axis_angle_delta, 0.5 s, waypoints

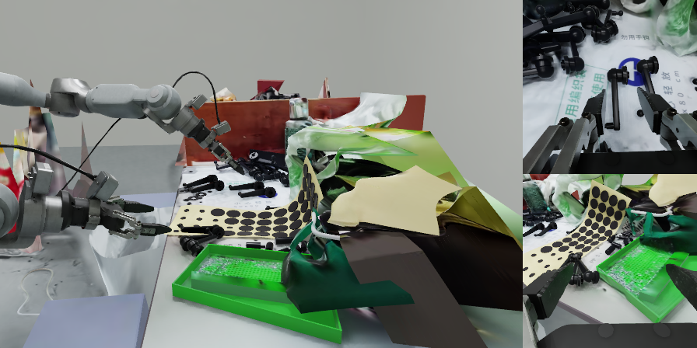R 539 -329 129, 92 26 -30, 27 -96 -2, 100. L 784 117 62, 68 -13 -72, -2 -99 16, 35. Camera 519 -1175 505, 23 92 -32, 97 -25 0

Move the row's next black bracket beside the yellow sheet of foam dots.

left position: 0.7 0.3 -1.5; rotation: 0.91 0.21 -0.36 0.7; gripper: 3.6
